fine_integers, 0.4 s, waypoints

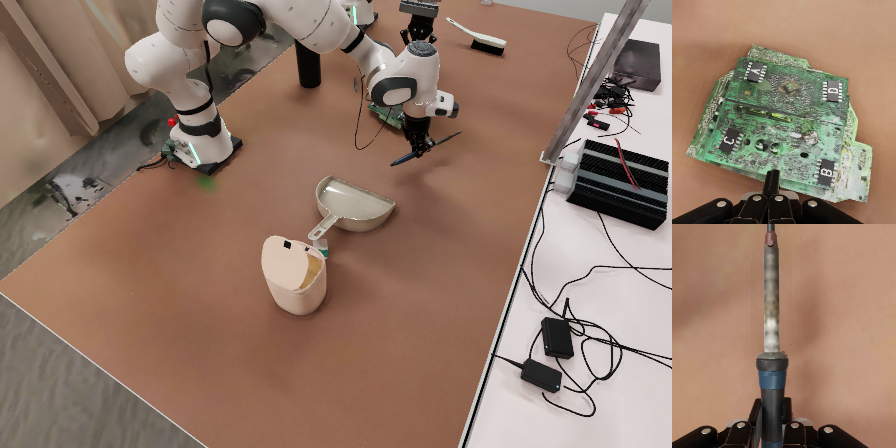R 607 -249 56, 8 14 -99, 87 -49 0, 19. L 442 74 159, 2 -37 -93, -100 -5 0, 0. Camera 850 -1140 859, -32 52 -79, 87 50 -2
60734,-24864,5627,-26303,-15457,-2223,1899,44224,7373,15935,20619,-19706,3961,3

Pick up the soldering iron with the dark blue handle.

59590,-24975,2480,-25906,-15858,-2305,0,44244,7353,15948,20621,-19703,3966,7
